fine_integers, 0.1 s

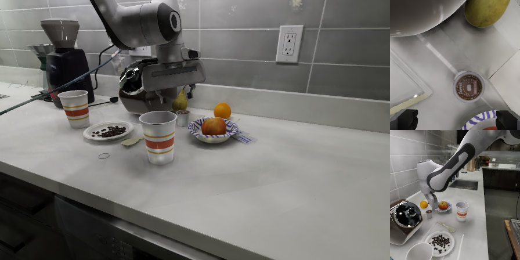R 655 -7 105, -1 -12 -99, 71 -70 7, 77. Camera 52 -349 296, 83 38 -41, 42 -91 0
65473,-669,10482,28014,11715,-846,7657

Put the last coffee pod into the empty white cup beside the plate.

66874,-1054,9604,28925,11975,-257,7800
